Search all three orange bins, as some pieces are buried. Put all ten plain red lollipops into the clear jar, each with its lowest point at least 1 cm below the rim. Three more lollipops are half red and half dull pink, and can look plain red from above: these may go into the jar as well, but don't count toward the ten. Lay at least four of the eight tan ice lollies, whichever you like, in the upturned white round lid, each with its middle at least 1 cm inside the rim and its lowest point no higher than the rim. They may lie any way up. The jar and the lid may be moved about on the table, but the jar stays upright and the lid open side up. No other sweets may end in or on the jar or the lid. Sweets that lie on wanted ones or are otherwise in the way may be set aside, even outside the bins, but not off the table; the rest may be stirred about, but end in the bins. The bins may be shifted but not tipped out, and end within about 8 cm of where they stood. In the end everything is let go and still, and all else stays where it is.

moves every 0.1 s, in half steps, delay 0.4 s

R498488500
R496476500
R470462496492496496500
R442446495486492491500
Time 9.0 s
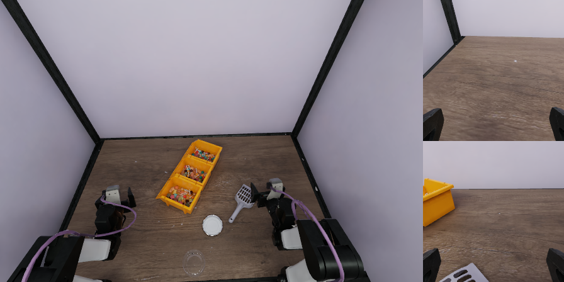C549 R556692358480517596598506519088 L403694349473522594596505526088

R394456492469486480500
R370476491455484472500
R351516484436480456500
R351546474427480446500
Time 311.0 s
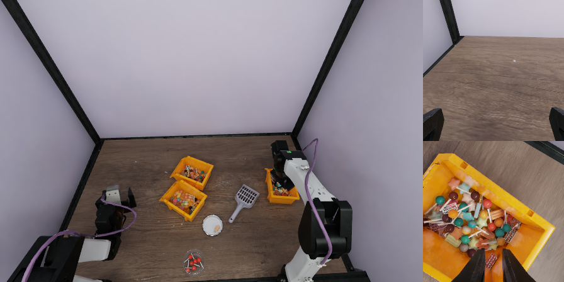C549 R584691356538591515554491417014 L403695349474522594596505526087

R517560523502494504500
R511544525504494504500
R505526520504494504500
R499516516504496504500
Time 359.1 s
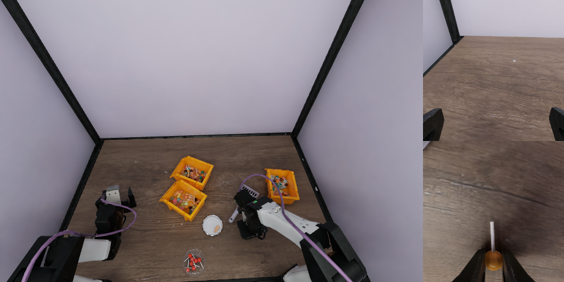C549 R541718311502600497597499526013 L404695349474522594596505526087

R498496504
R498496504
R498496504
R498496504
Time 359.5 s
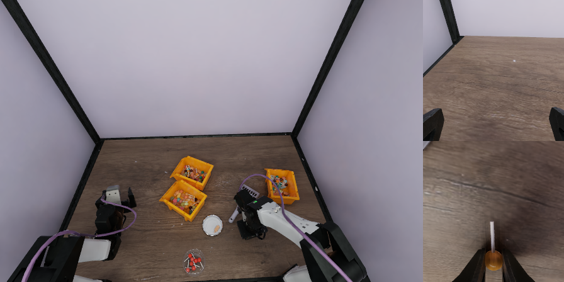C549 R541718311502600497597499526013 L404695349474522594596505526087

R498496504
R498496504
R498496504
R498496504
R500496504
R498496504
R498498504
R498498504
hold
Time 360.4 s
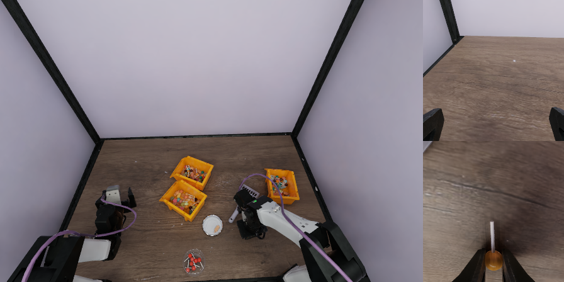C549 R541718311502600496597499526013 L404695349474522594596505526087

R500498502
R500498502
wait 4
R500490502
R500484502
R498460502
R500440502
R500410500504500502500
R502392496
R507384488
R511386483494502498500
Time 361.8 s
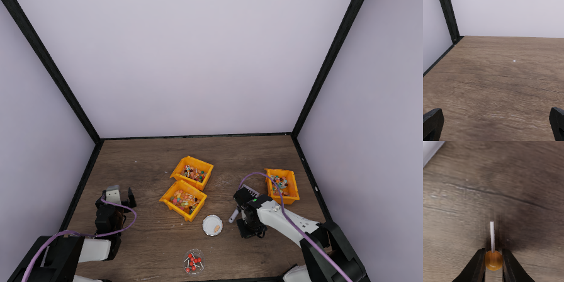C549 R540714312501600497597499526013 L404695349474522594596505526087

R515414479490502495500
R519438479490502493500
R536468500490512493500
R549484525492520496500
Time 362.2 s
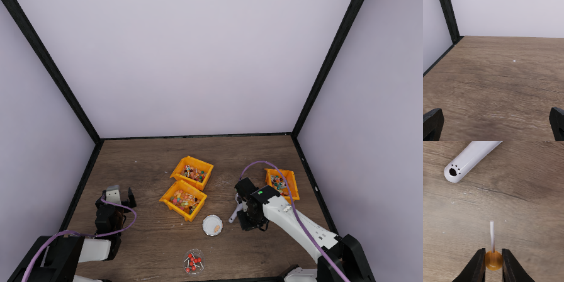C549 R538697315498600503596501526013 L404695349474522594596505526087

R574492572494532498500
R588498605496536498500
R599498630498536498500
R603498638500532498500
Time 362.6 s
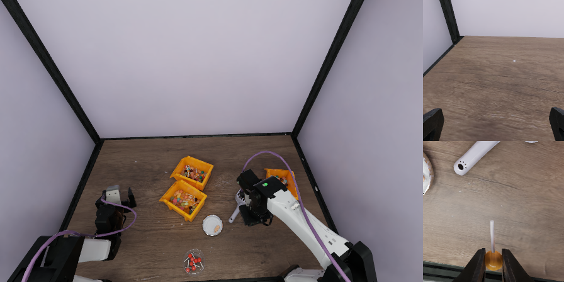C549 R542689316500600500598500522013 L404695349474522594596505526087

R604498642502524498500
R604498642502520498500
R605500638500514498500
R603500632498510500500
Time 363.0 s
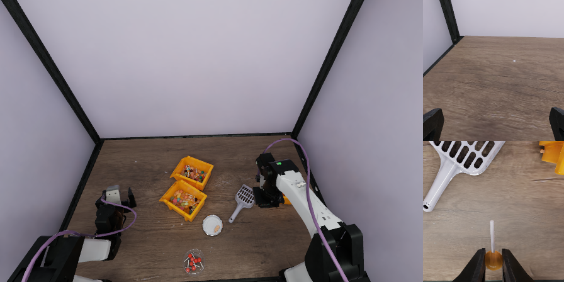C549 R556688335500600498600500499013 L404695349474522594596505526087

R586516605496504500500
R572532580492502500500
R542558534490500501500
R521570513490498501500
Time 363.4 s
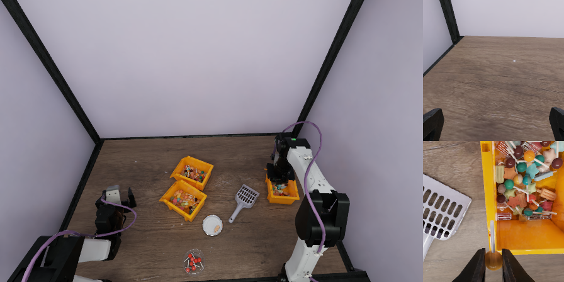C549 R573688360500600503599500487013 L404695349474522594596505526087

R508568496492498502500
R504564498
R504562502
R504562502
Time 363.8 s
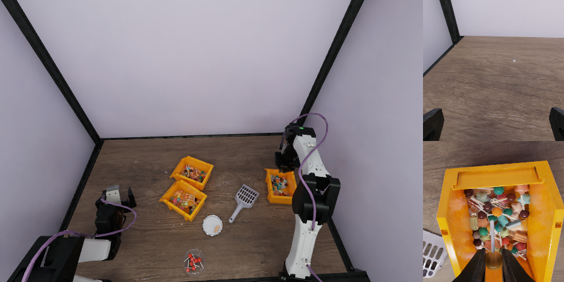C549 R582694371500600500599500486013 L404695349474522594596505526087

R504566502
R504570502
R504564502
R504556502
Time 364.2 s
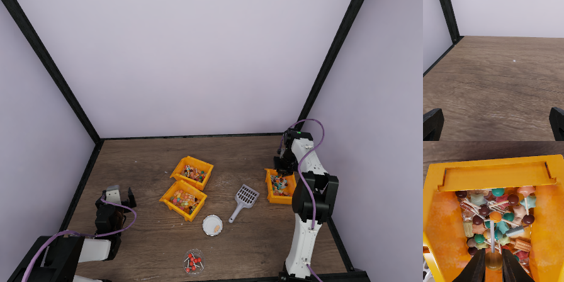C549 R582701370500600498599500486013 L404695349474522594596505526087

R504538502
R504528500
R502522498498500500514
R502522494496500500511
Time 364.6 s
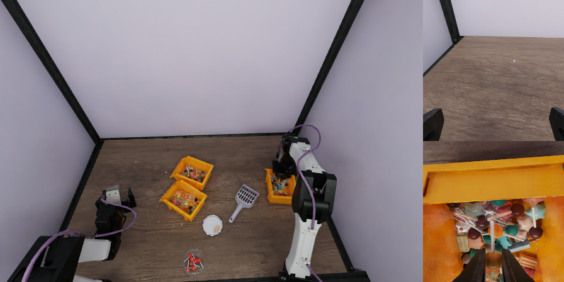C549 R582708370500600498599500486013 L404695349474522594596505526087

R502522492496502500508
R500522492
R502520492
R500520492
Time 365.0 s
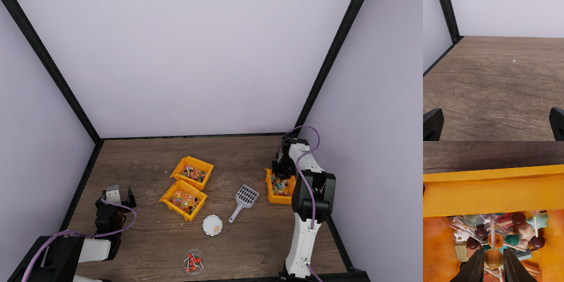C549 R582709371500600499599500487020 L404695349474522594596505526087

R501520490
R501520490
R501520490
R501520490
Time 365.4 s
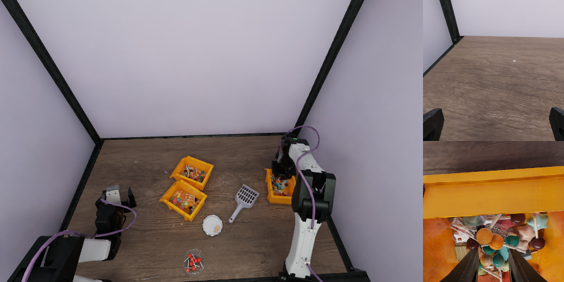C549 R582709372500600500599500487024 L404695349474522594596505526087

R501520490
R500518492
R502512496
R502506500
R502504500
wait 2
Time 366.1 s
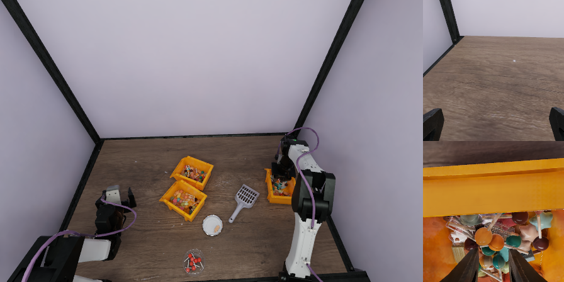C549 R582711370500600498599500487024 L404695349474522594596505526087

hold
R502504498
R502504498
hold
R502494500
R502486500
R502464500
R502442500
R502408502
R502386502
R502384496502500500500
R501392488
R499424474498500500500
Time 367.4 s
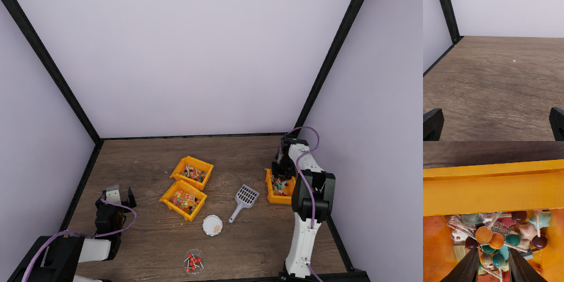C549 R582707371500600499599500487024 L404695349474522594596505526087

R498446468500500500500
R497464450518502497500
R496460436536502494500
R496442426561502489500
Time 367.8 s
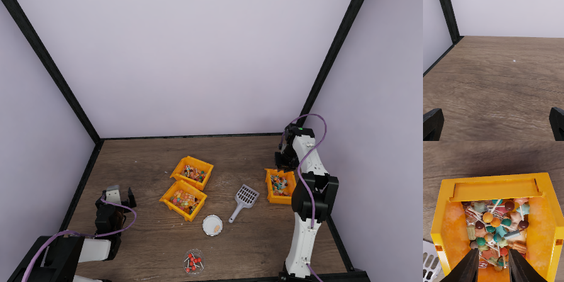C549 R583692373500600502599500487024 L404695349474522594596505526087

R501420452587502487500
R505428484585502487500
R508444504571502488500
R508460532548502493500
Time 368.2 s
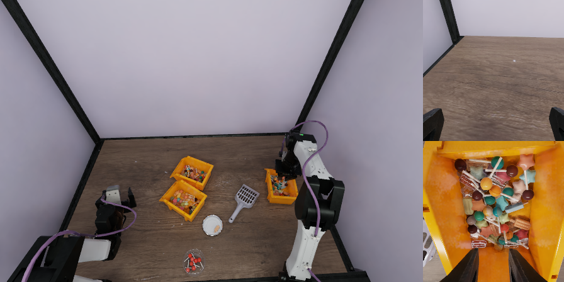C549 R581694358500600502599500486024 L404695349474522594596505526087

R508474534530500496500
R506478530520502497500
R507476522516502497500
R505480516512500499500
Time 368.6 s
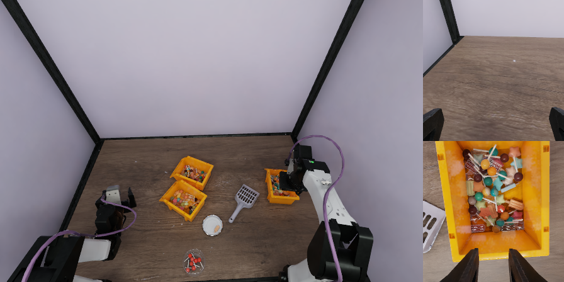C549 R580687351505594533599499486024 L404695349474522594596505526087

R503480512510500499500
R503482510510500499500
R503482510510500499500
R503482510510500499500
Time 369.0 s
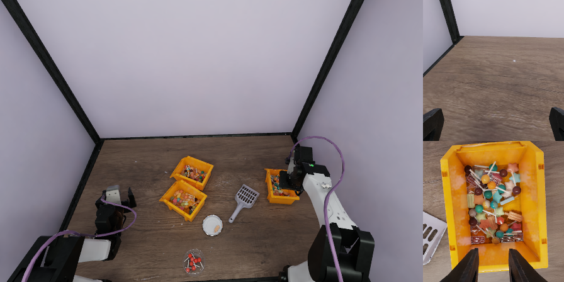C549 R581687353506593537599499485024 L404695349474522594596505526087

R503482510510500499500
R501482510510502499500
R502482508510502499500
R502482508508500498500
R502482506508500498500
R502480506508500498500
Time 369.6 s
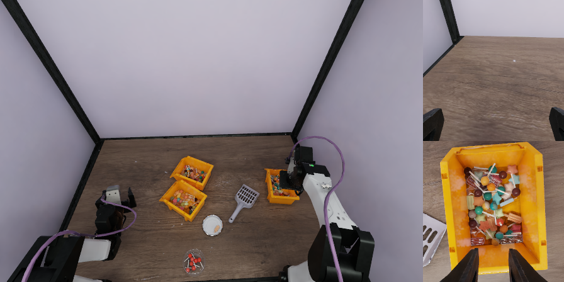C549 R581687354506592538599499485024 L404695349474522594596505526087

R502482506508500498500
R502480506508500498500
R502480506508500498500
R502482506508500498500
R502482506508500498500
R502482506508500498500
R502482506508500498500
R502482506508500498500
R500482506506500500500
R500486504
R500492502
R500494504
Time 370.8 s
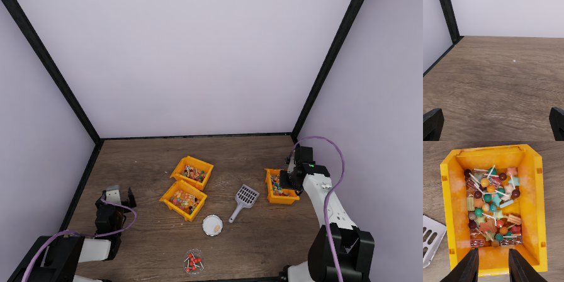C549 R581686354507592539599499485024 L404695349474522594596505526087

R500494504
R502498504494498502500
R504502506484498503500
R507512510462494506500
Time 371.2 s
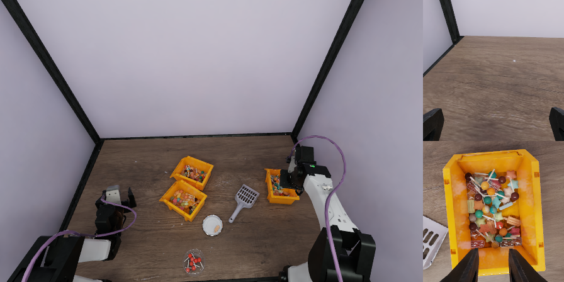C549 R581685354507591540599499485024 L404695349474522594596505526087

R511522513442490507500
R512530507429486508495
R509536486425486510500
R502538468439488509500
R496536460454490507500
R494550458468492506500
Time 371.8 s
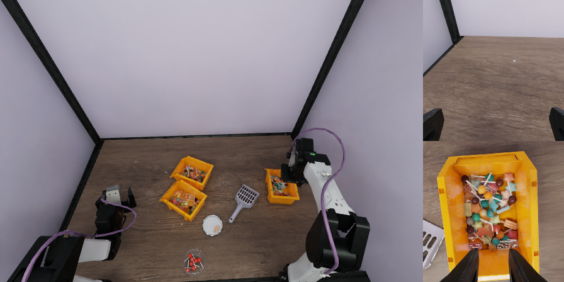C549 R584687361505597525599499487023 L404695349474522594596505526087

R496562470478494503500
R497578480484496503500
R497592484486498501500
R498576494492498502500
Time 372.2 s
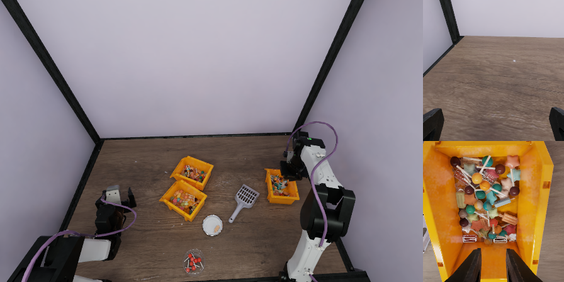C549 R584692359501600504600499491020 L404695349474522594596505526087

R500560500
R500538502
R500526500
R498520496492498502500
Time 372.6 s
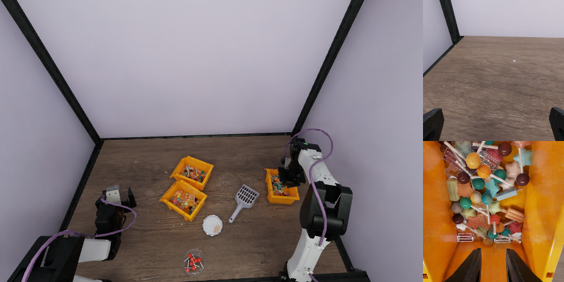C549 R584702356500600499600500491020 L404695349474522594596505526087

R499520490490498501500
R497520488490498501500
R497518488490498501500
R497518488490498501500
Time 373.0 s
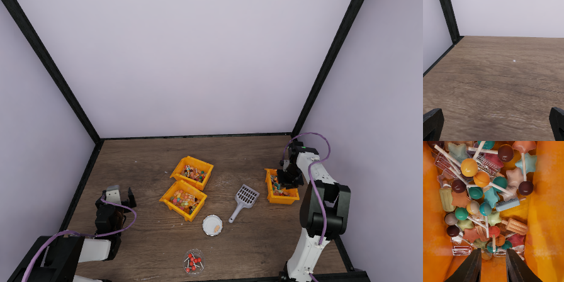C549 R584704358501600502600500491020 L404695349474522594596505526087

R497518488490498501500
R497518488490498501500
R497518488490498501500
R497518486490498501500
R497518486490498501500
R497518486490498501500
R497516488490498501500
R499514488490498501500
R497514488490498501500
R497512488492498502500
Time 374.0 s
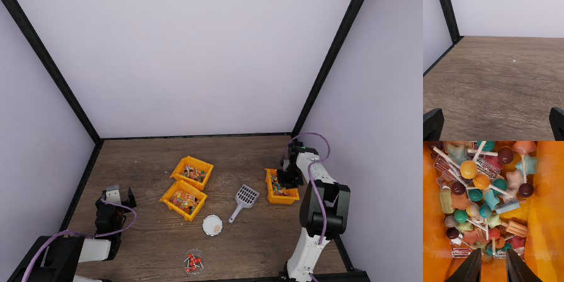C549 R584704358500600501600500491020 L404695349474522594596505526087

R499510490492498502500
R497510490492498502500
R497510490492498502500
R499510490492498502500
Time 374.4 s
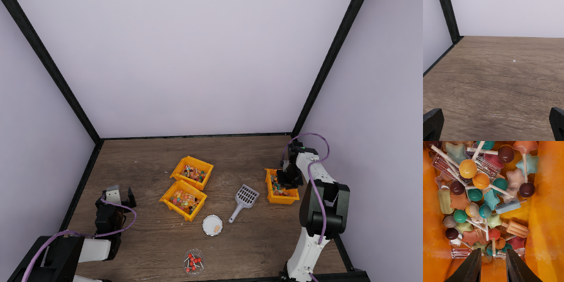C549 R584705358500600500600500492020 L404695349474522594596505526087

R497510490492498502500
R497510490492498502500
R499510490492498502500
R499510490492498502500
R499510490492498502500
R499510490492498502500
R499510490492498502500
R498508492492498502500
R498504492
hold
R500494500
R500494500
R500494500
R500492500
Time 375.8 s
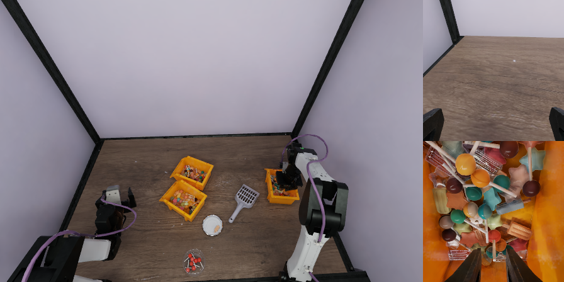C549 R584707357500600498600500492020 L404695349474522594596505526087

R500492500
R500494500
R500494502
R500492502
R500494502
R500494502
R500492502
R500492502
R500494502
R500494502
R500494502
R500492502
R500492502
R500494502
R500494502
R500494504
R500494504
R500502504
R500508504
R500516502
R500524500
R500522500
R500518500
R500510502
R500506502
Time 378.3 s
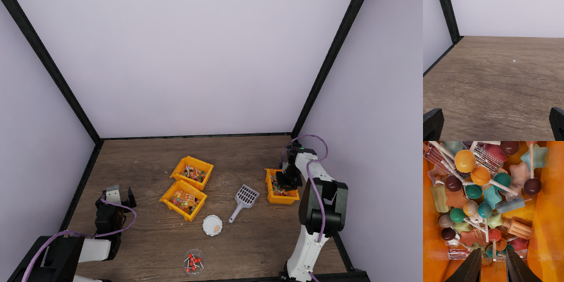C549 R584708356500600497600500492020 L404695349474522594596505526087

R500506500
R500506500
R500506500
R500506500
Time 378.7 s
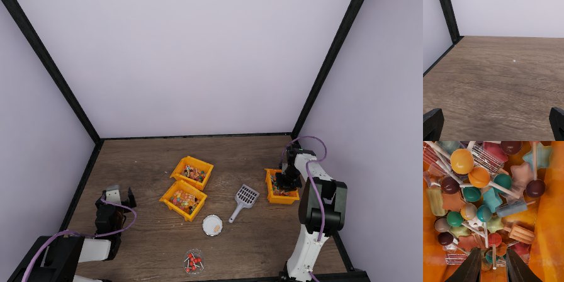C549 R584709356500600497600500492020 L404695349474522594596505526087

R500506500
R500506500
R498506498
R500504498
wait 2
R500500502500500500495
R500500500500500500495
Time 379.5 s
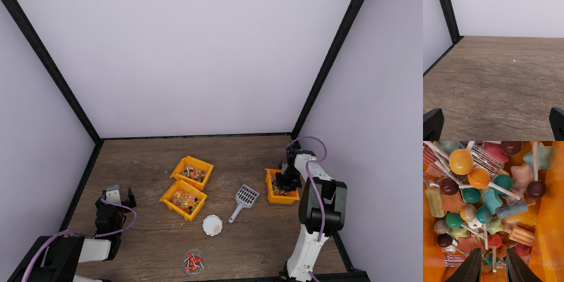C549 R584710356500600496600500492020 L404695349474522594596505526087

R500500500500500500494
R500500500500500500494
R500500500500500500495
R500500500500500500495
